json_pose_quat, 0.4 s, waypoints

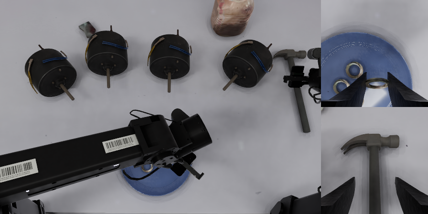R 412 -428 59, 73 -2 -68, -3 -100 0, 54. L 164 -39 67, 19 -17 -97, -68 -73 0, 31. Camera -3 -8 701, 43 1 -90, 0 -100 -1
{"right": {"position": [0.412, -0.428, 0.059], "rotation": [0.005, 0.917, -0.016, 0.399], "gripper": 0.054}, "left": {"position": [0.164, -0.039, 0.067], "rotation": [0.046, 0.923, -0.362, 0.121], "gripper": 0.031}}

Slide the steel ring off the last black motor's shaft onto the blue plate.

{"right": {"gripper": 0.055}, "left": {"position": [0.140, -0.009, 0.028], "rotation": [0.026, 0.930, -0.359, 0.074], "gripper": 0.016}}
